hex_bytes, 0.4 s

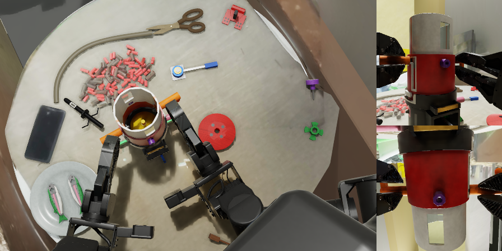R -37 849 232, -52 -23 82, 13 -97 -19, 16. L -164 846 151, 17 1 99, -1 100 -1, 16. Camera 1005, 0 98 22, 100 0 0

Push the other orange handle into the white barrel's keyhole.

81F8177BA7E87017D4FFF7BA8058318078E2803FFF
